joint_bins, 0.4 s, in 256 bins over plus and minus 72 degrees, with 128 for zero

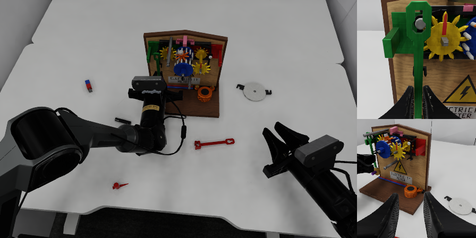R joints -14 70 -10 -55 -58 27, 285 -220 218, 84 51 -17, 52 -85 -1, 23. L joints -44 128 -68 -56 -63 29, 476 62 136, 99 5 -14, 5 -100 -1, 7. Camera 16 -43 702, 50 5 -87, 10 -99 0

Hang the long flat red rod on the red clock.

128 128 128 128 128 128 62 128 128 128 128 128 128 0
